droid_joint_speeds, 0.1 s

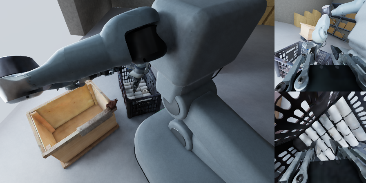R joints 0 74 -84 85 116 -31 42, 355 33 96, 8 12 -99, 62 -78 -4, 44. L joints 8 -23 66 -82 -79 -20 77, 328 145 394, -13 -99 -8, -93 9 35, 48. Camera -273 395 906, 56 -34 -75, -52 -85 -1

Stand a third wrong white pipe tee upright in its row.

[-0.23, 0.05, 0.17, 0.05, 0.54, 0.41, 0.63, 0.56, 0.00, 0.00, 0.00, 0.00, 0.00, 0.00, 0.00, 0.53]
